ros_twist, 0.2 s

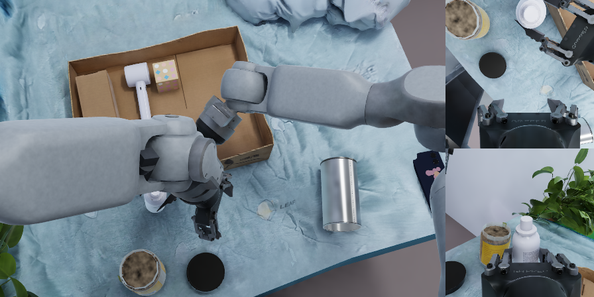R 387 113 149, -44 81 -39, 82 54 20, 44. L 305 -13 190, -9 -22 -97, 85 -53 4, 79. Camera 93 53 1023, 38 -11 -92, -29 -96 0

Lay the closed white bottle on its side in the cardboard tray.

right_twist: {linear: {x: -0.057, y: 0.080, z: 0.117}, angular: {x: 0.34, y: -0.98, z: 0.58}}
right_gripper: {position: 0.000}
left_twist: {linear: {x: -0.138, y: -0.091, z: -0.132}, angular: {x: -0.06, y: 0.24, z: 1.22}}
left_gripper: {position: 0.102}
